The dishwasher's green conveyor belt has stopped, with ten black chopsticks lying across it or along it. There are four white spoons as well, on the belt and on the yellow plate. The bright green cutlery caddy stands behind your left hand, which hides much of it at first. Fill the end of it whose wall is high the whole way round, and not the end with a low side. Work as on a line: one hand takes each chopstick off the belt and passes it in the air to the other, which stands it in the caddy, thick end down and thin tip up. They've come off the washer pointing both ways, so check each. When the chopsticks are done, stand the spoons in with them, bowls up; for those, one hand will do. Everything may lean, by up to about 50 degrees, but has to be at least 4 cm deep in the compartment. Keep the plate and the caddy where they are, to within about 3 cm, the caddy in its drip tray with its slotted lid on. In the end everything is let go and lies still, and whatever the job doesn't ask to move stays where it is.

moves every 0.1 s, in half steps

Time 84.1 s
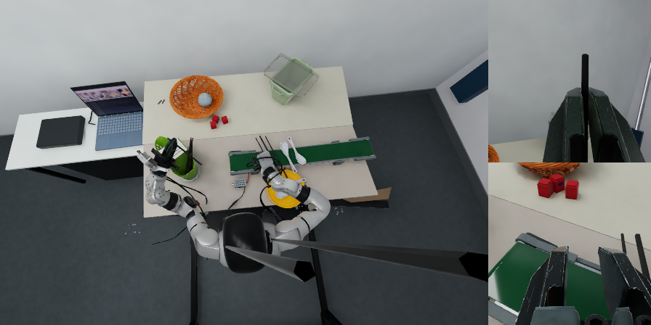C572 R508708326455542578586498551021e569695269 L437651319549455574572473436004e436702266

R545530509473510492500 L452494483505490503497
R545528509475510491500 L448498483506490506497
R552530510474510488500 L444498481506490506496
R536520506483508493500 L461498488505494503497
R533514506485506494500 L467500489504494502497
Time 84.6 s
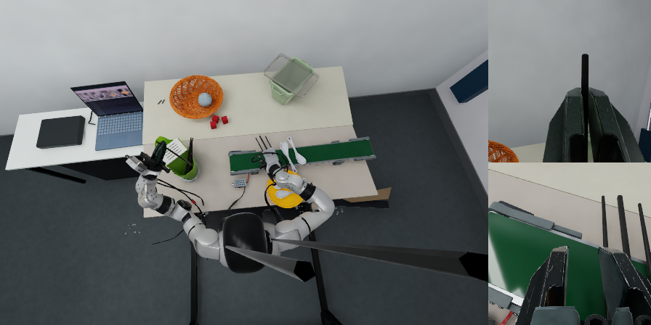C572 R515713326461557573588500547021e570691268 L429651317548454575575478438004e432700263

R530514507487506495500 L467500489504492502497
R532514508487508495500 L465500488504492502497
R528512506488508496500 L469498490504494502497
R527510505488506496500 L473498490504494502497
R525510504488506496500 L475500491504494502497
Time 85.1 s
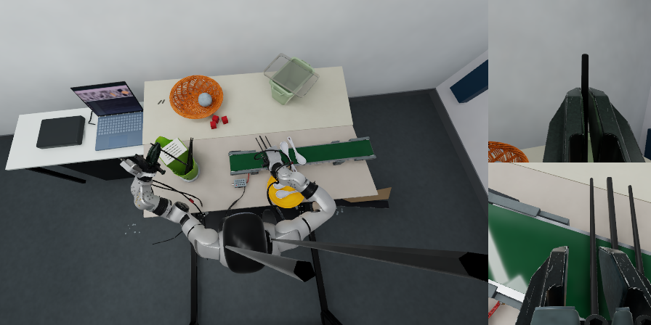C572 R520716327465565568589501545021e571689268 L424651315547453575577481440004e430699261

R525512504488506496500e497506501 L475500491504494502497
R525512504490506497500e497510501 L473498490504494502497
R521504507495506497500 L478498490
R517502507496506498500 L483498493
R512500504 L488500496
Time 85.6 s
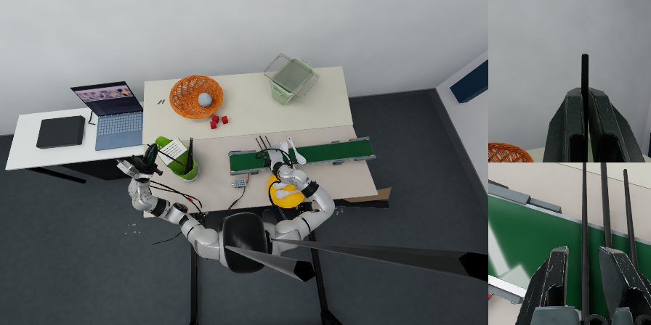C572 R522718327467569564590502544021e570690268 L422651314546453575578482440004e429699260

R509498505 L488500496
R509496505 L491498495
R509496505 L491498495
R507498504 L493498496
R505498503 L495500497
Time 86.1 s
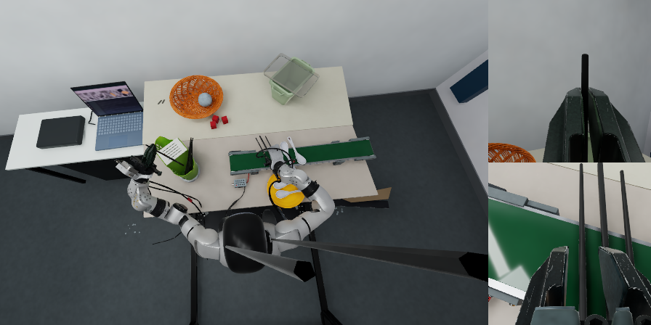C572 R523717328468569565590502543021e570690269 L421651314545452575579483441004e429699259

hold
hold
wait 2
R495516509 L503514504496490503497
R488532518502498501500 L505530507493478505497
R484546525 L509544509491468509497
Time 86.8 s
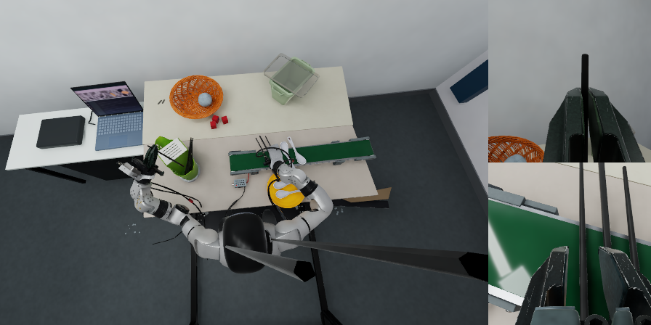C572 R522721329467569564590504543021e569692269 L421655315540456580584482449004e430702259

R485548528 L510548510490462510497
R491544520 L509550509489458512497
R494534515 L509550509487456511497
R496518507504498497479 L509552509486456513497
R497512501501498498479 L510552510486458513497
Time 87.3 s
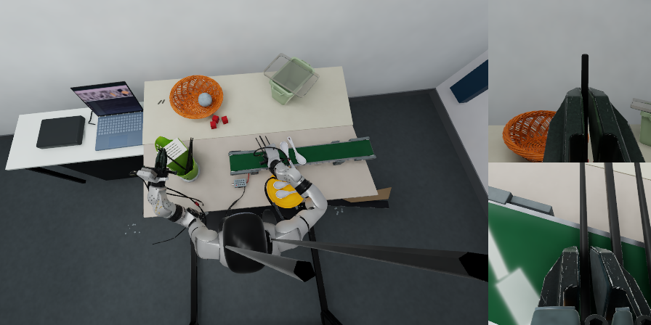C572 R520728333467569565590503543007e566696271 L423668317515467593597485479004e438714256

R496506498501498498492 L512554511486458513497
R496506498 L512552511489458512497
R496490498 L510550510492464511497
R496474498 L510546510492470511497
R488452496504496502496 L510544510496482507497
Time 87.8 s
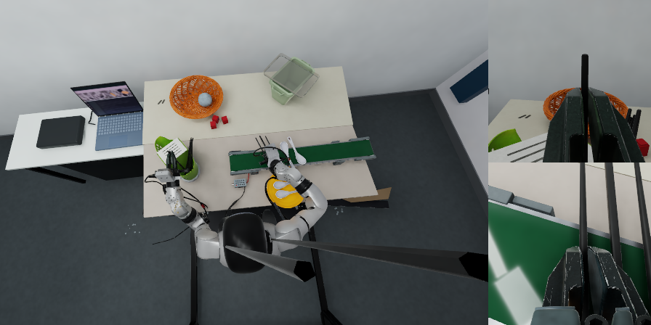C572 R520726333468569565590502543005e566695271 L424680320491477597599492507004e446722252

R481434497508496507496 L512542511500492504497
R464438494515492510496 L508526507502498501525
R452448492521490511496 L504510505502498501525
R444452495525490513496 L509502480500502500516
R444454495526490514496 L511504458
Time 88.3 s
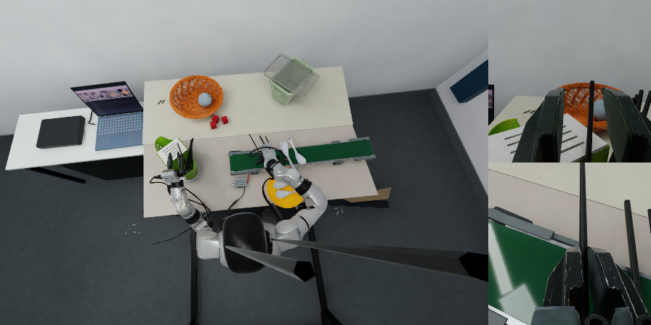C572 R513715332460560569588503548005e566694272 L426685320490476597599494509027e449725249

R447456497526492514496 L524496460500514491509
R447454497528492515496 L532488474504524484509
R447454494529492513496 L536486497503536477500
R447458494527490512496 L540484510504540475500
R447460492527490512496 L541488520503544474500
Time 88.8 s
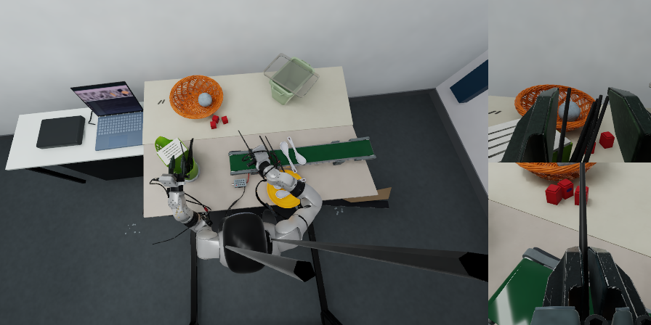C572 R501706331449539577584502554005e562699274 L432681316507474596598482489035e449724249

R447458494527490512496 L542492523500544475500
R445452493529490513496 L540490522500544475500
R443452492529490513496 L542488523500544475500
R444454490529490513496 L542488523501544473500
R444454490529490513496 L542488523501544473500
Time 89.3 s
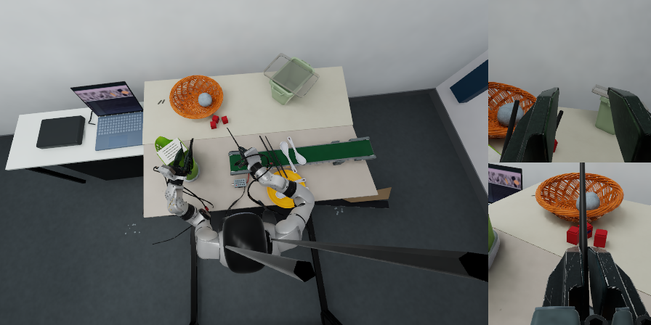C572 R489698329442518579580500560005e556703276 L440678321531469590585466459035e447720256

R446454491529490513496 L542488523501544473500
R446456491529490513496 L543486521500544475500
R446456491529490513496 L545486522502546476500
R444456490530490512496 L546484520502546476500
R448458490527490510496 L544486519502542476500
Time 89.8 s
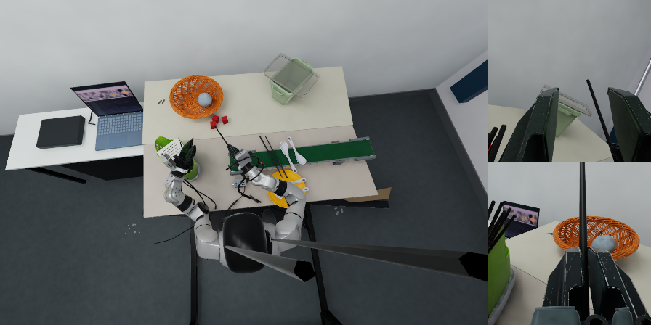C572 R479690329436499577577496564005e549705279 L446675325548461578563454438035e446715262

R456464490524492511496 L539486516502536480500
R463468489520492509496 L532488513502530483500
R473478490513494505496 L523490508503520490500
R478480490512494504496 L520490504504518493500
R476482489512494504496 L520488504504518493500
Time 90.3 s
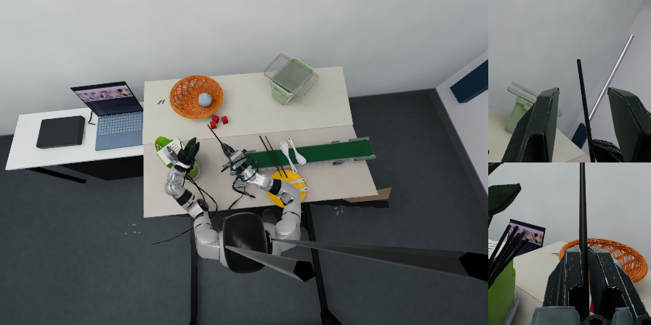C572 R473685328434486574575492566005e544706280 L451673328558454567544448427035e446712266

R474480488512494504496 L520488504502516492500
R477480488512494504496 L520488504502516492500
R477482488511494506496 L519488503504516493500
R477482488511494506496 L519488503504516493500
R479482489509494505496 L517488502504512493500
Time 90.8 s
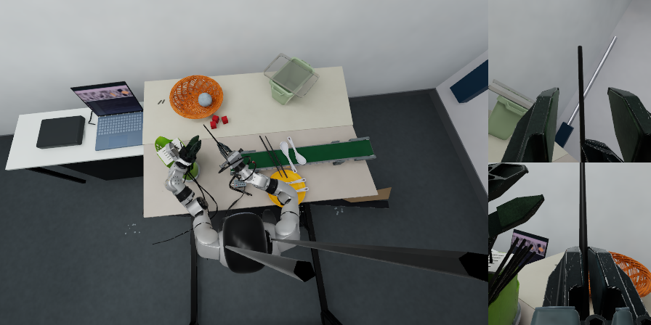C572 R470683328433480572574491567005e541706281 L453672330561451562535446423035e446710268

R483484489508496502496 L515490501503508495500
R488488489506496501496 L512490499504506497500
R489492487504496500496 L511492497504506497500
R491492488504496502496 L511490497503506499500
R491492488 L508490498
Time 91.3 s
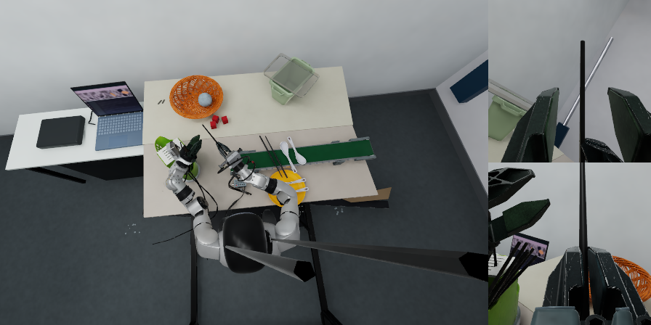C572 R469682328433479571574490567005e540706281 L454672330562450561533446422035e446709268

R491492488504496502496 L510490499
R491492491 L508494498
R495494493 L505496498
R497496496 L504498497
hold
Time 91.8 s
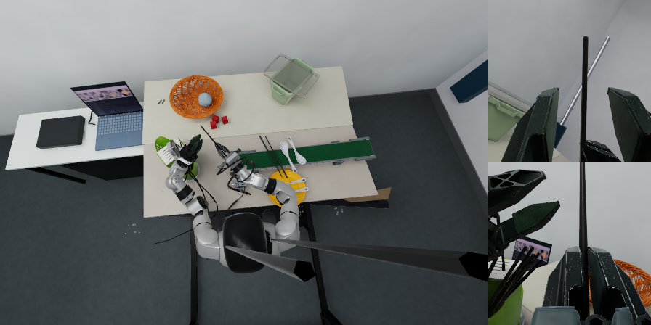C572 R468681327432478570573490568005e539706281 L455671330563449559531447421035e446709268

hold
hold
hold
L510494507
L520488513503498499500
L527484521502498501486
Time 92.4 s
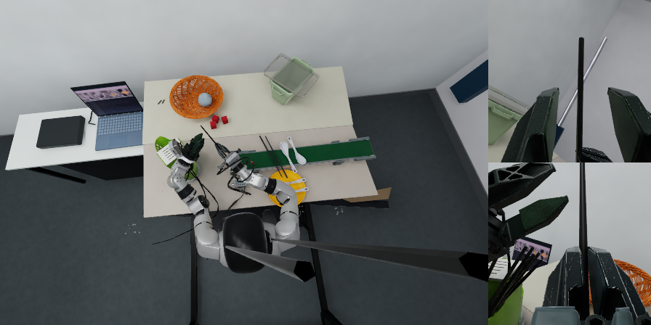C572 R468681327432478570573490568005e539706281 L457669331563448558530448420032e447708270

L526484523502496501486
L524484527499496502493
L523488528
L514494521496498503477
L505502512496498503477
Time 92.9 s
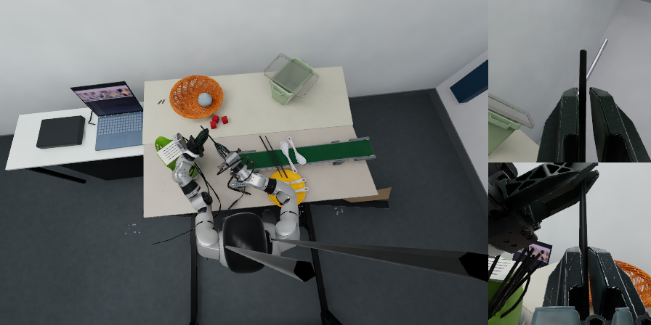C572 R468681326432477570573490568005e539706281 L462665335562447558531448420007e450706273

L502506505499498502491
L501504503
L501504503
L501504503
R500500500501500498518 L501504503
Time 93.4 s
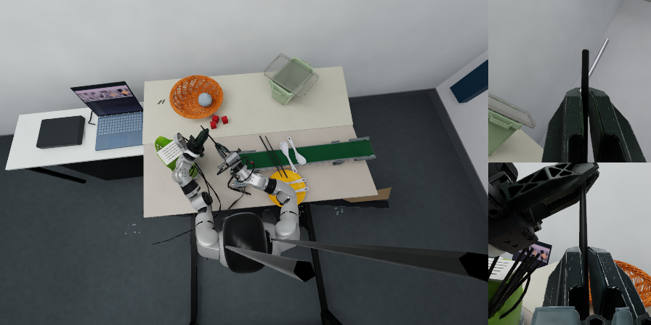C572 R468681327432477570573490568007e540706281 L462665335562448559532448420005e450706273

R501500498501500498518
R514490487498500499512 L496500498
R527482476 L491496495501498503496
R544496485488504493500 L478488486504492505496
R555518500477508488500 L466482479507488508496
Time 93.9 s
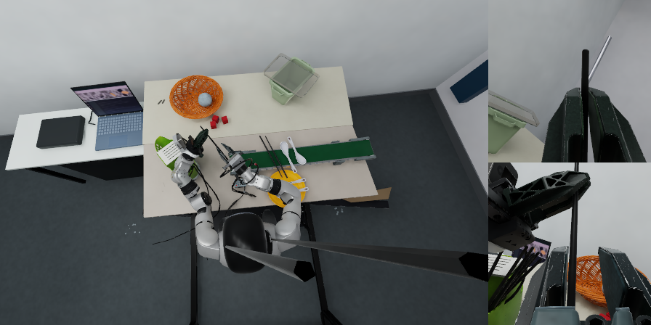C572 R473680324432482571573488567021e544704281 L461665334562449560535450421005e449706272

R559538516468512483500 L456476472509484509496
R560550523465512481500 L451472469509482509496
R545542522474510486500 L463476476507488508496
R547542523474510486500 L463476476507488508496
R554548527470512484500 L458476473509486509496
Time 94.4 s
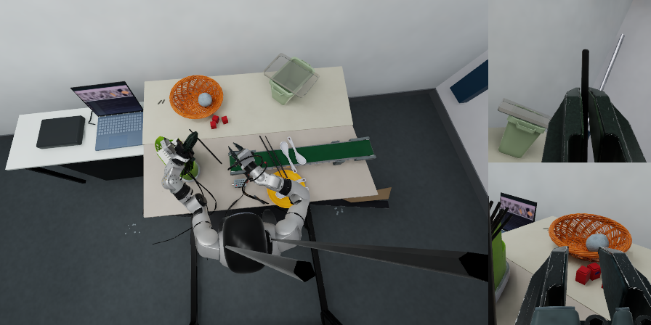C572 R482687328436503577577491564021e552701280 L453661330560451563546457423005e445705271

R550542525474512486500 L464478474508488507496
R548544524472512485500 L461480475508486507496
R557550529469514481500 L458478473507486508496
R552542526475514484500 L463480476507486508496
R550540525474512486500 L463482476507488508496
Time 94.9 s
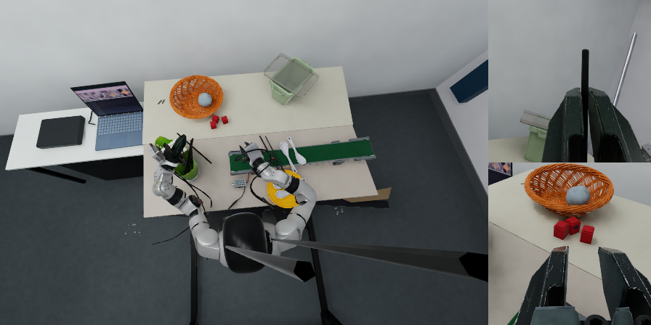C572 R494697333446529579581492558021e558697279 L444655324556451567558466426005e439703268

R556544528471514482500 L459478471509486509496
R550538525476512485500 L461482475508488507496
R550540525474512486500 L458486477506488506496
R558544527471514482500 L450490475508486507496
R551538523476514485500 L452492479506486506496
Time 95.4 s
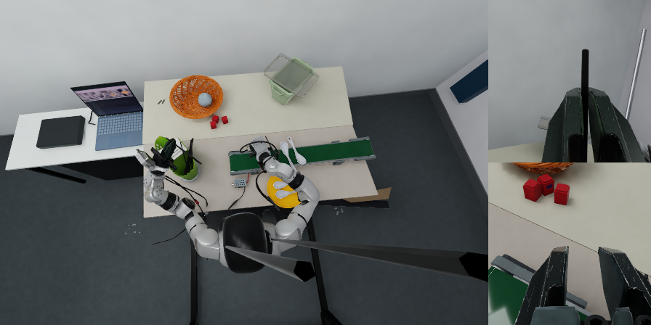C572 R504704339458548577585491552021e559693279 L437652319554451569566474430005e435702265

R552544521474512486500 L450498482506488506496
R549542522474512486500 L449498481505488507496
R551540523475512484500 L446500482503488506496
R536530513482510490500 L465500488504492502496
R531526510486508492500 L471502491502492501496
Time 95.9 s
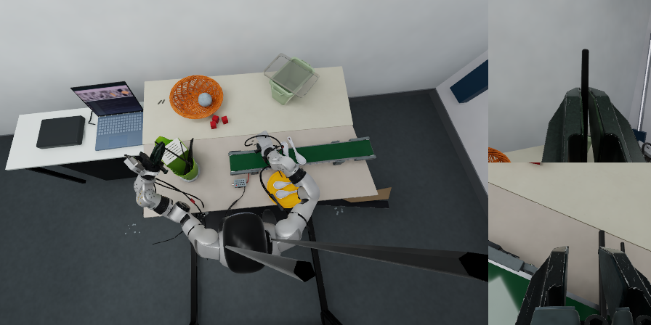C572 R513713343470565570588489547021e558689281 L428651316551451571572480434005e430700261

R527520510488506493500 L471502491504492502496
R527518512488506493500 L469502490501492503496
R524516511489506494500 L471500491504492502496
R522514510492506493500 L475500491502494501496
R520512509492506493500 L477502492502494501496
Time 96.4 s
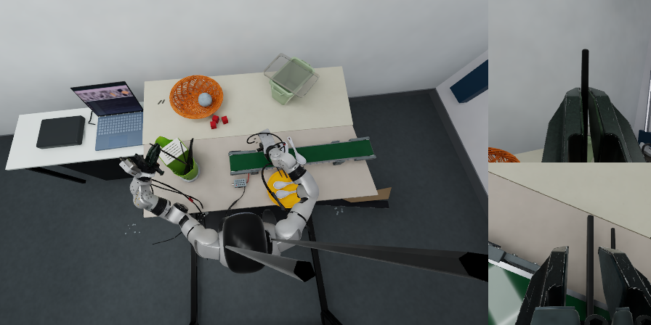C572 R517716345475571566588489546021e557688282 L424651314550450571574482435005e429699260

R520510509494506494500 L478500490501494503496
R520510509493506496500 L477500492501494503496
R519508508495504497500 L479500493501494503496
R512504507 L484502496
R509502505 L490502497
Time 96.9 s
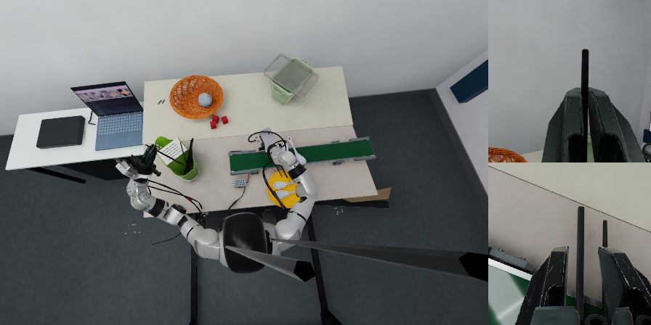C572 R519718346478575563589489544021e556687283 L421651313549450572576484437005e428698259

R507498504 L493502496
R505498503 L493502496
R505496503 L495500497
R505496503 L496498498
R505498503
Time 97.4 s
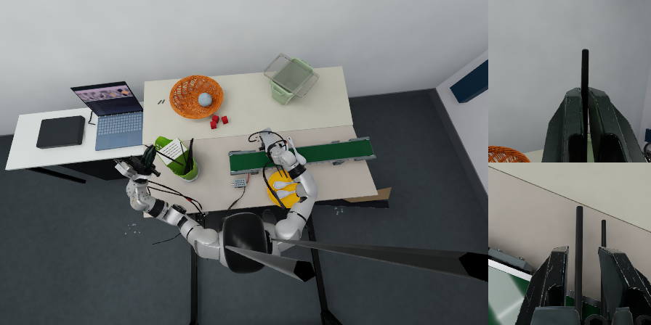C572 R519718346478575563589489544021e556687283 L420651313549451572576484438005e427698258

R504498502
R504498502
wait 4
R494514511 L503512504497490501496
R491530520 L503526506494482503496
R489546528501502498500 L508538507492472507496
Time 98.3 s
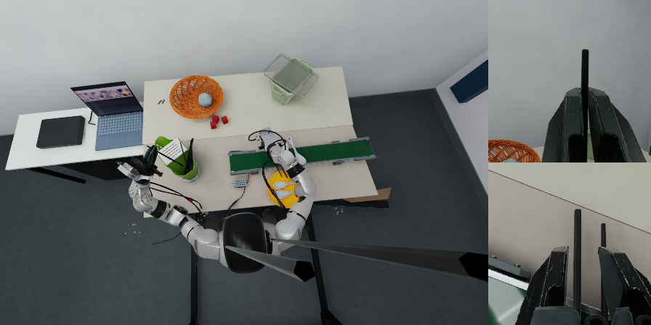C572 R519721348479575563589489543021e554688284 L421655314543454577581483444005e429702257

R488552527 L509542509489466508496
R493544521 L510544510488462509496
R499536515 L509544509488462509496
R499522506501500498479 L509546509488462509496
R498516499498500499479 L509546509488460509496
